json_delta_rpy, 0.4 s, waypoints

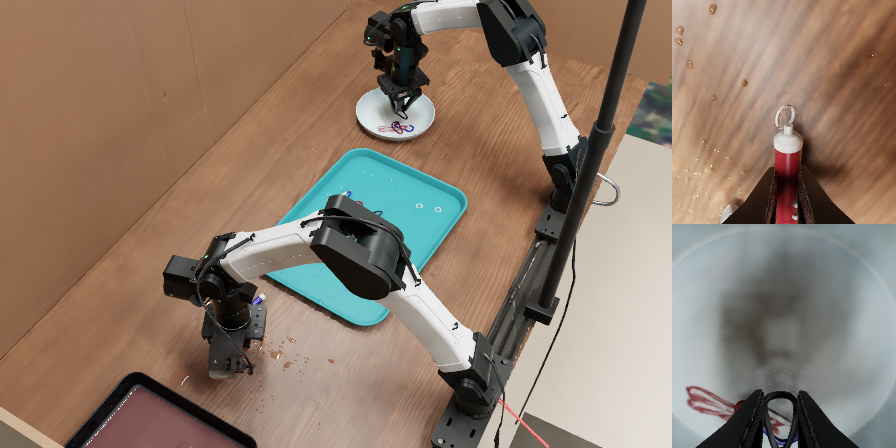R 429 -354 36, 3 -1 -100, -56 -83 -1, 19. L 400 346 14, -2 0 -100, 90 45 -2, 12. Camera -74 849 1120, 32 -57 -76, -87 -49 0

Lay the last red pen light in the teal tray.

{"right": {"position": {"x": 10.1, "y": 6.8, "z": 35.0}, "rotation": {"roll": -1.2, "pitch": -3.2, "yaw": 5.2}, "grip": 0.13}, "left": {"grip": 0.07}}
